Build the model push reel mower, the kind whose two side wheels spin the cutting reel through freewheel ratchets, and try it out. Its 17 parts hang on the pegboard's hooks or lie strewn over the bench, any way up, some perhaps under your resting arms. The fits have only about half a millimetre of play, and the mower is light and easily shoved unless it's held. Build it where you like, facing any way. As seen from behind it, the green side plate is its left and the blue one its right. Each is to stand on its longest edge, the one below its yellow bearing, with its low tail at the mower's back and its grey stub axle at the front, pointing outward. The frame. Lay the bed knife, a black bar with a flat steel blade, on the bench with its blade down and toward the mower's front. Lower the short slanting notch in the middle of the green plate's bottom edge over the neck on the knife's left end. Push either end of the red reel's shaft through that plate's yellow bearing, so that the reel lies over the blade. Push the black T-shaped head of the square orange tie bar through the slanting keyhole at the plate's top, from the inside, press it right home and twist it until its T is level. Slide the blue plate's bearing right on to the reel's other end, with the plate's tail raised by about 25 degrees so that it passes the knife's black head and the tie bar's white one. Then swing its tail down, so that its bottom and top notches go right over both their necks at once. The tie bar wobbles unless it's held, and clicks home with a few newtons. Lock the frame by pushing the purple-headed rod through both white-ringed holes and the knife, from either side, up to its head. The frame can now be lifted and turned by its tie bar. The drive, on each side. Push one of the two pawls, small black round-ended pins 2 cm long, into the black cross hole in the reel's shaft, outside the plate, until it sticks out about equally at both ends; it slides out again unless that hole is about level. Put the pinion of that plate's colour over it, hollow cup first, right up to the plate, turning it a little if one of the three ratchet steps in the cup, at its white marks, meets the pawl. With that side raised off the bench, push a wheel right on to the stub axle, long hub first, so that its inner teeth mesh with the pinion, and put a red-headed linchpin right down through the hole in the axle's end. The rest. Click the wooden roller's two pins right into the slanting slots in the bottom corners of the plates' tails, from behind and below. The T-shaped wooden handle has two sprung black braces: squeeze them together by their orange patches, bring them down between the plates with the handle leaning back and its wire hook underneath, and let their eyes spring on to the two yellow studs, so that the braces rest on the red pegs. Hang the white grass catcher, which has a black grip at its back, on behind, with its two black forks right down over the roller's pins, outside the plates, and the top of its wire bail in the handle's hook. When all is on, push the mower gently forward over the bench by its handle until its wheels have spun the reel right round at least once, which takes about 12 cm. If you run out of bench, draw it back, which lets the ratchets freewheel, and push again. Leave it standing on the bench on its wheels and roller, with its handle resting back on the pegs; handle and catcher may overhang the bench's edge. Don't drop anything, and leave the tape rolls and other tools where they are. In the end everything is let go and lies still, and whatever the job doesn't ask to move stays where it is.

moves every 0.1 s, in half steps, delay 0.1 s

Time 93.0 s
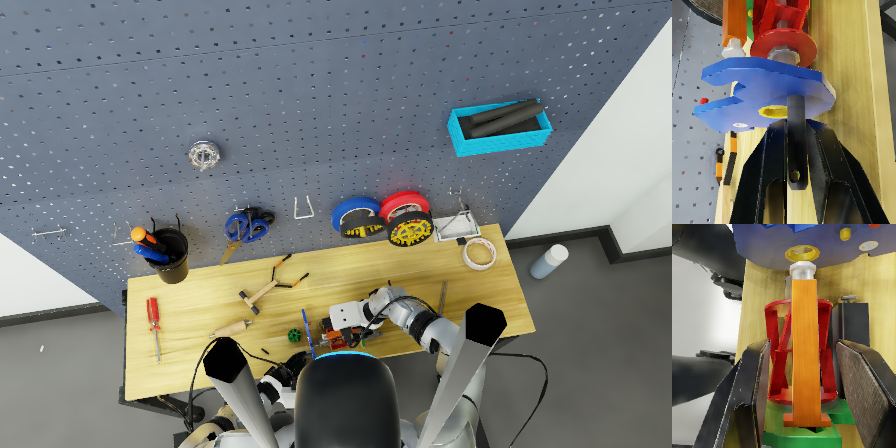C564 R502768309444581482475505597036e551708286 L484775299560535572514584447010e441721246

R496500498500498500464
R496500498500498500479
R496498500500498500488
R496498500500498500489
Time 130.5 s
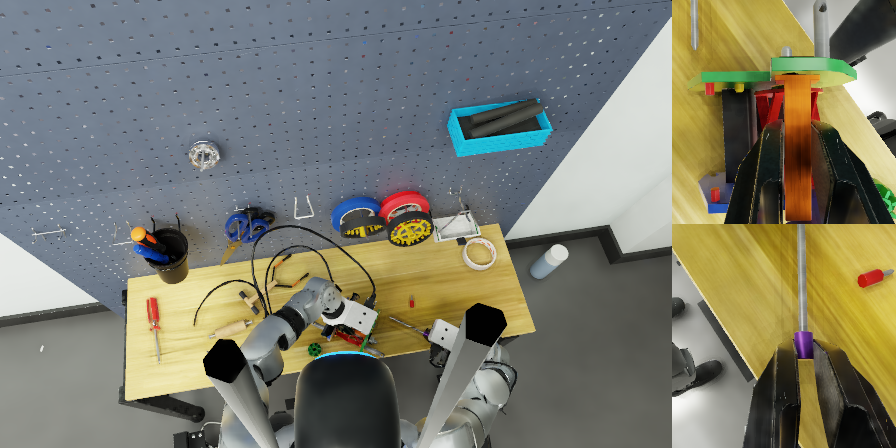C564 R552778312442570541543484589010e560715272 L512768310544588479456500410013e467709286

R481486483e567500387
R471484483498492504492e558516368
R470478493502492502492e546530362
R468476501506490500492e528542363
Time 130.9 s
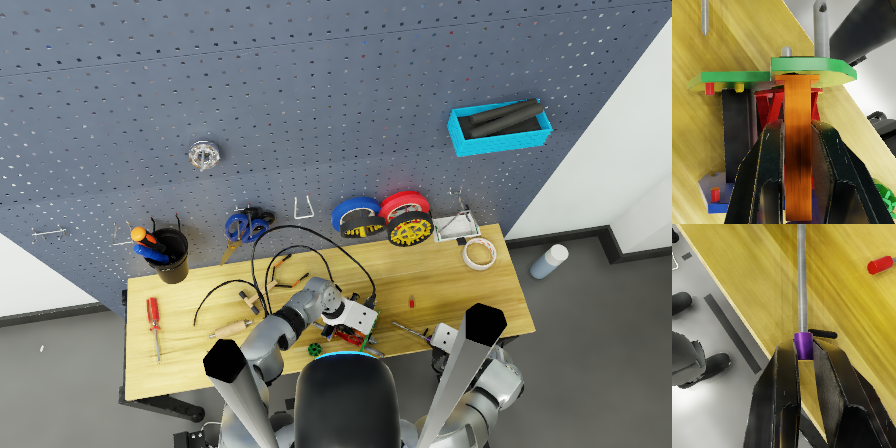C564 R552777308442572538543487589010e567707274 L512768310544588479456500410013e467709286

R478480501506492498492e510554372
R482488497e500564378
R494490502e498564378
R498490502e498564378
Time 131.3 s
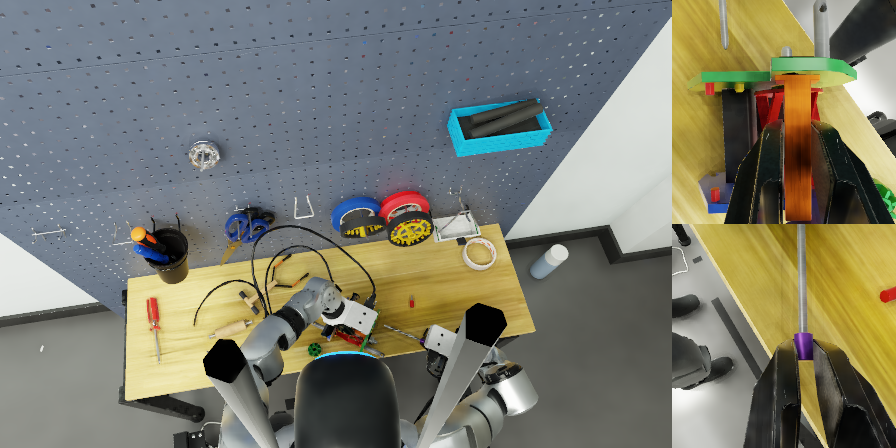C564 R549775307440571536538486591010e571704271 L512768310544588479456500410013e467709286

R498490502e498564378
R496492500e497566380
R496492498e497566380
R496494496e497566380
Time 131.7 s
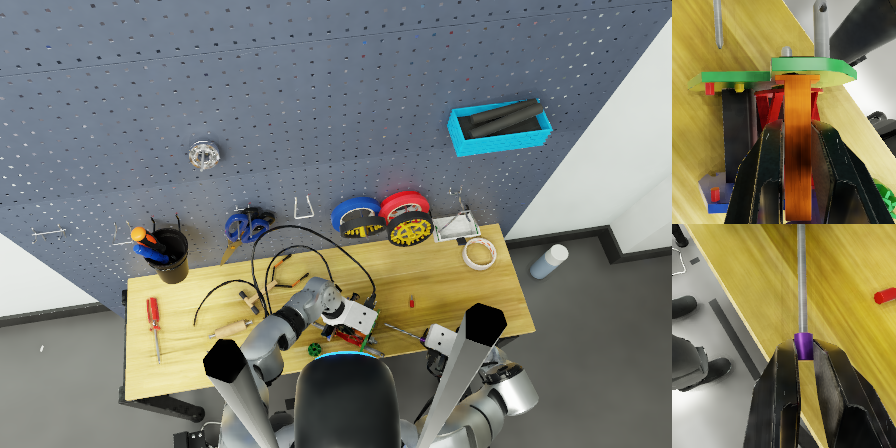C564 R549775308440571537539485591010e571704271 L512768310544588479456500410013e467709286

R496496496e497566380
R496496496e497566380
R496496496e497566380
R494496496e497566380
R496496496e497566380
R494496496e497566380
R494496496e497566380
R494496496e497566380
R494494496e497566380
R498508502500500500492
R494516502
R494518504
R492514506
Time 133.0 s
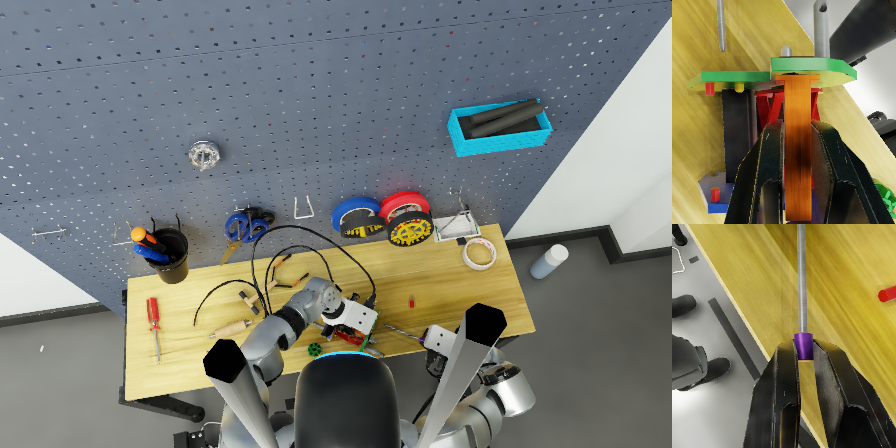C564 R548776307440571537539485591010e570706271 L512768310544588479456500410013e467709286

R492512508
R492512508e479516513
R492510508e481508515
R490504506
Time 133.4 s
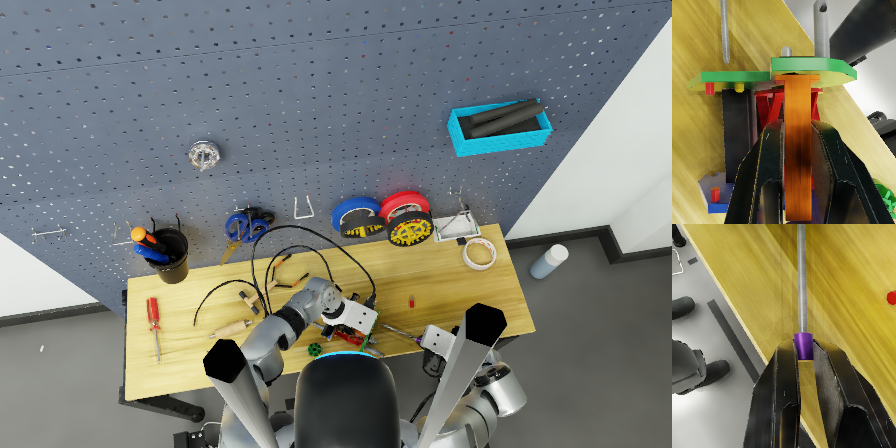C564 R547779308440571537539486591010e568708271 L512768310544588479456500410013e467709286

R494500508
R494498504
R498500504
R496500502
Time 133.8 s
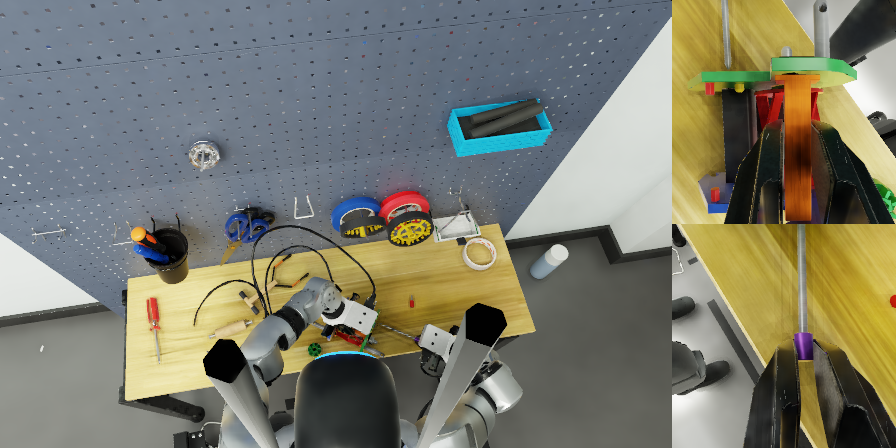C564 R546779308440571537539485591010e567709272 L512768310544588479456500410013e467709286

R496500504
R496500504
hold
hold
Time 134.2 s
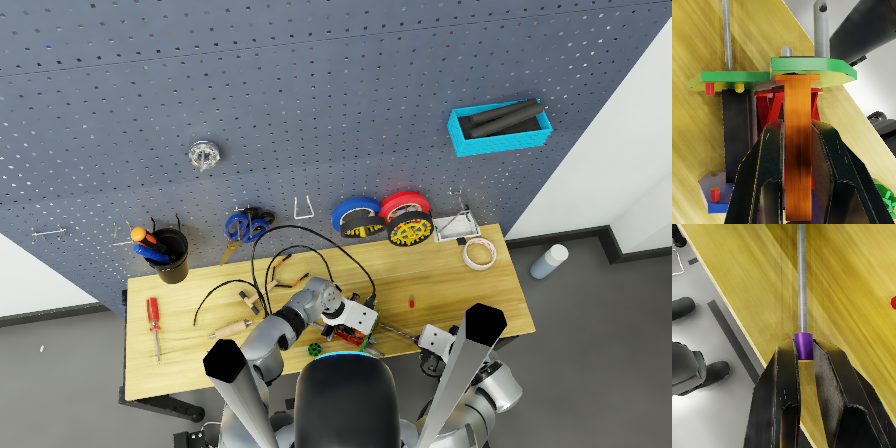C564 R546779309440570537539485591010e567709273 L512768310544588479456500410013e467709286

hold
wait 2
R498498500
R496498500
R494498498498500498492
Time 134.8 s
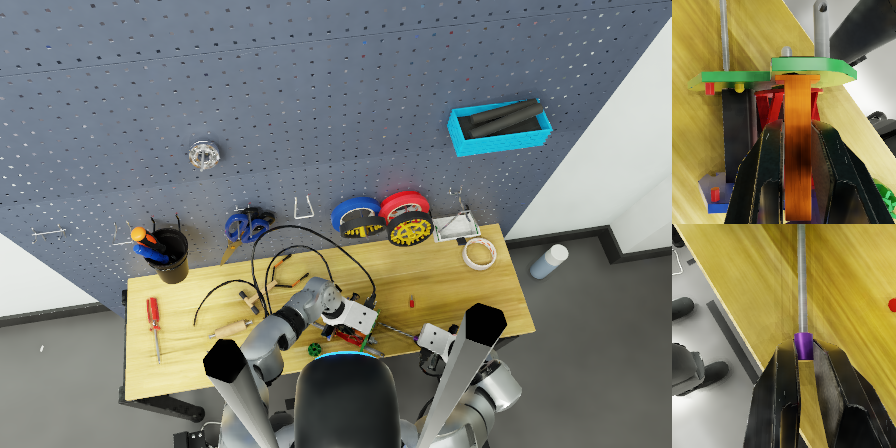C564 R546779309440570538539485591010e567708273 L512768310544588479456500410013e467709286

R496498496
R496500496
R492502498e491492518
R492502500e487494519
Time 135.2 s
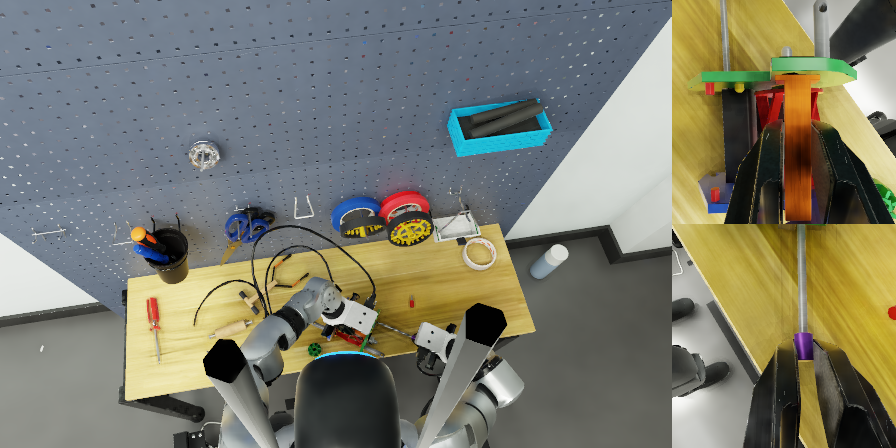C564 R545778309441571537539485591010e567707275 L512768310544588479456500410013e467709286

R490500504
R494500500
R496500500
hold
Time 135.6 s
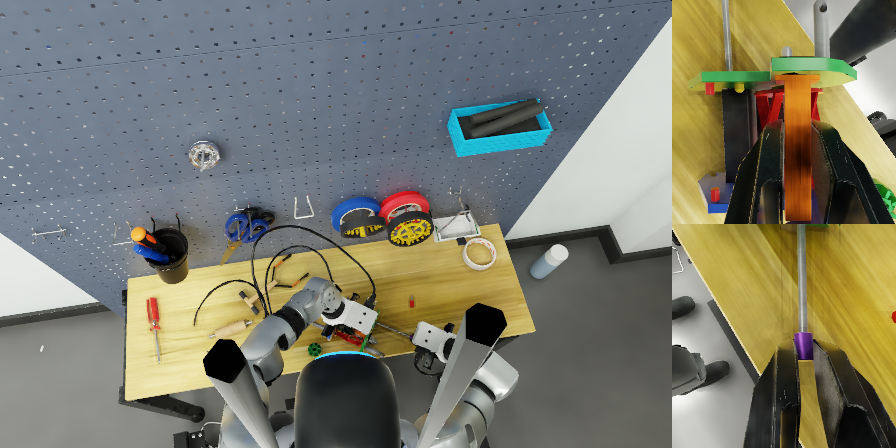C564 R544779310441572537539485591010e565706277 L512768310544588479456500410013e467709286

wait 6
R496498500496500502492
R496498500492500504492
R498500500488500503492
R500500500488500505492
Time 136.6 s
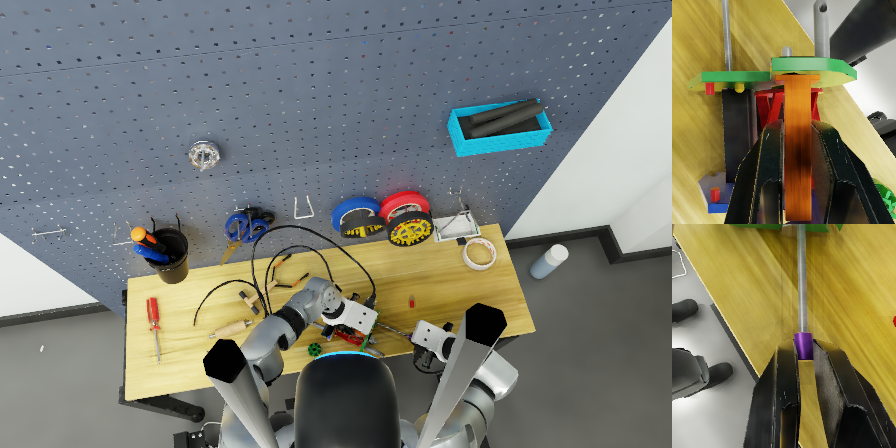C564 R543778310440572535539488591010e565706277 L512768310544588479456500410013e467709286

R500500502488500505492
R500500502488500505492
R500500502492502504492 L500502498
R500502500 L500502500
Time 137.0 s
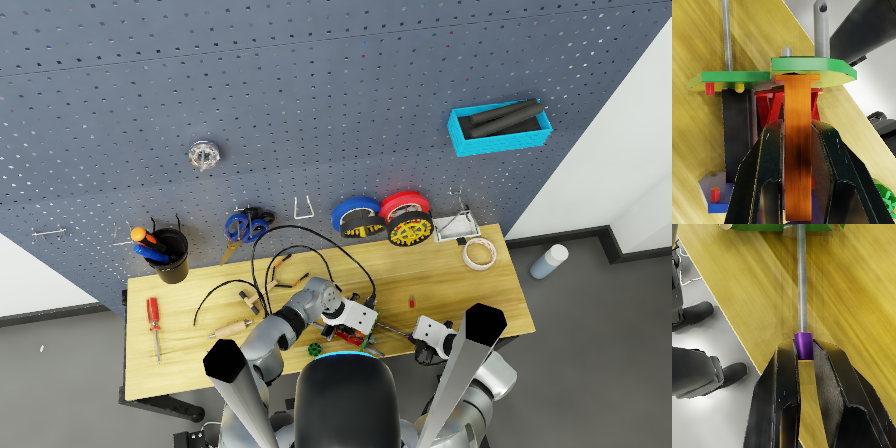C564 R543778310438572530539496592010e565707277 L512768310544588479456500410013e468709286

R500504500 L500502500498498500490
R500504500
R498506498 L502502500500496500490
R498506498 L502502502
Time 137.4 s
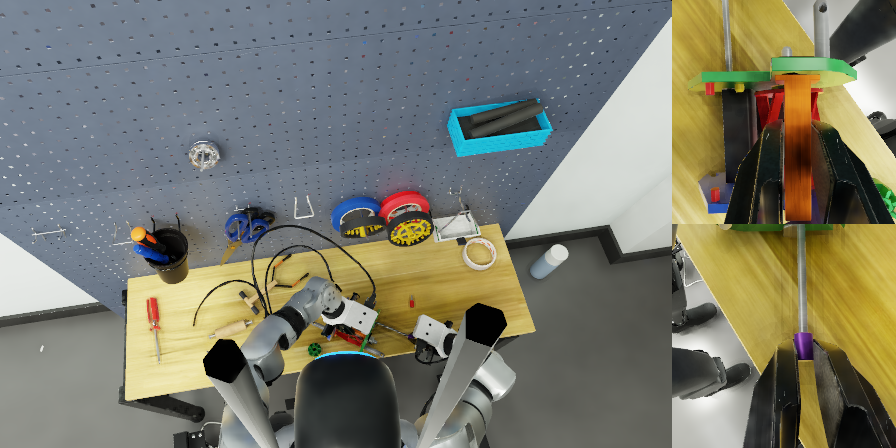C564 R543779310437572529540497592010e564707277 L512768310544588479456500410013e468709286

R498508498 L502502502500494500490
R498508496
R498506498
R500504498
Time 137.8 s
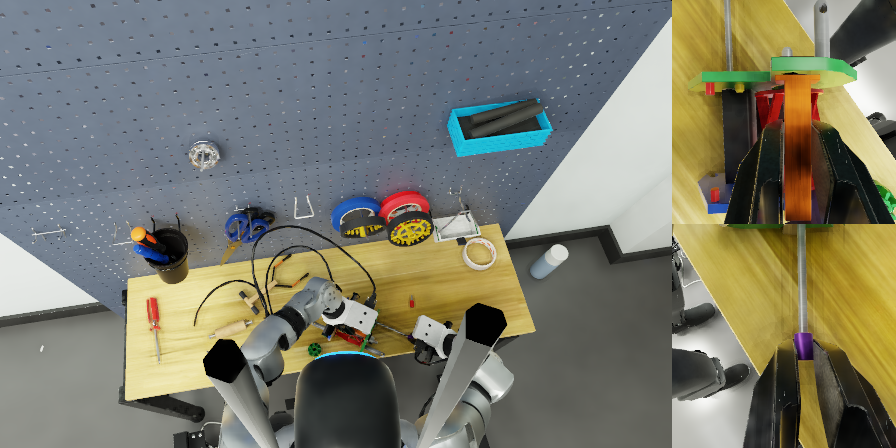C564 R543779310437572530540497592010e564708277 L512768310544588479457500410013e468709286

R500502496
R498502496
R498502496
R500502496
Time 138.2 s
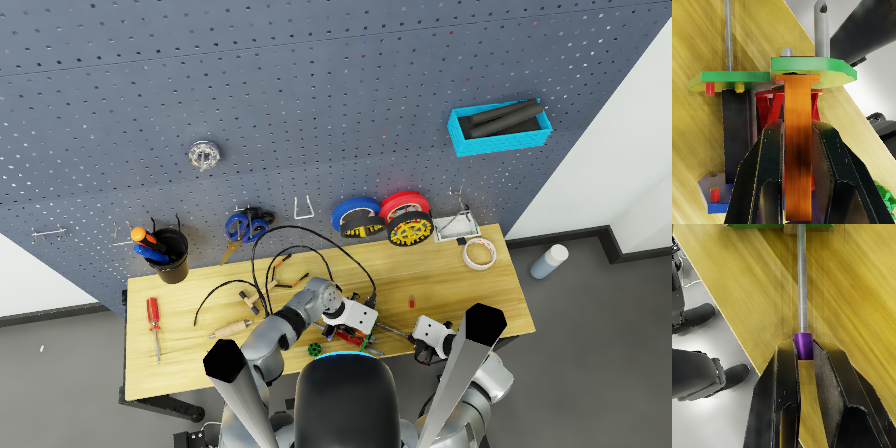C564 R542779310437572530540497591010e564709276 L512768310544588479457500410013e468709286

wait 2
R498502498 L500500502498496496490
R498500496 L500500504498496496490
R498500496 L498500504496496494490
R498500494 L498498502496498494490
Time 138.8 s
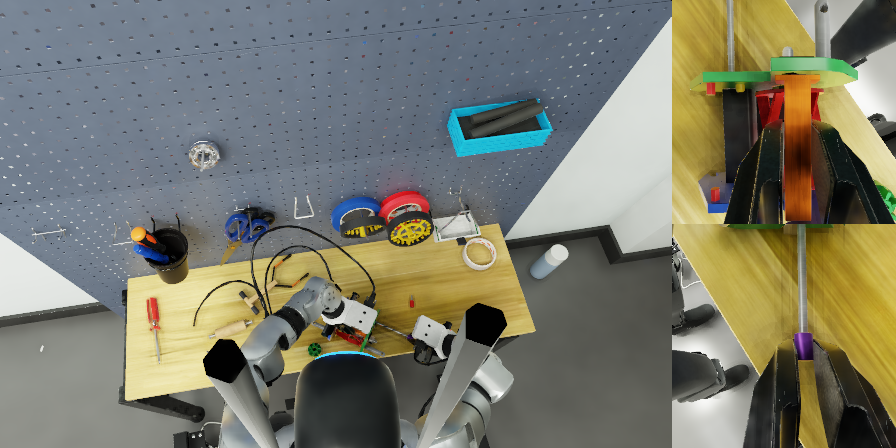C564 R542780310438572531541497591010e564708276 L512768311545587479457500409013e468709286

R500498494 L498498502496498494490
R498498494 L496498502496498494490
R498498494 L496498502496498496490
R500496496
